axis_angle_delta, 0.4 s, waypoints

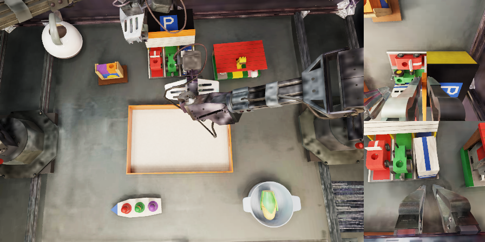R 183 -44 30, 67 1 -74, 3 -100 0, 14. L 303 86 103, 0 -25 -97, 100 2 -1, 8. Camera -108 -17 725, 22 1 -98, -4 -100 -2

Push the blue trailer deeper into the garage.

right rotation: 0.16 -0.18 0.97 0.1; gripper: 1.3
left position: 0.2 -0.2 2.9; rotation: -0.63 -0.65 0.43 0.8; gripper: 0.0
